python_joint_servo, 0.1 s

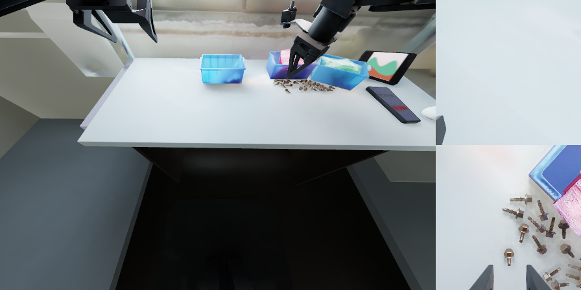R joints -112 43 116 -96 -105 -6 69, 595 -204 66, 15 10 -98, 67 -74 3, 23. L joints 99 -46 -84 111 80 64 -84, 596 228 150, 47 1 -88, 0 -100 -1, 99. Torso joints 200. Base. Camera 218 24 273, 50 0 -87, 0 -100 0
right.servo_j([-1.957, 0.753, 2.017, -1.680, -1.829, -0.107, 1.200])
right.gripper.move(0.023)
left.servo_j([1.730, -0.809, -1.467, 1.941, 1.392, 1.123, -1.475])
left.gripper.move(0.099)
torso.move(0.200)
base.move(0.000, 0.000, 0.000)

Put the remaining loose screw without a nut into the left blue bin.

right.servo_j([-1.920, 0.780, 1.997, -1.696, -1.820, -0.123, 1.202])
right.gripper.move(0.024)
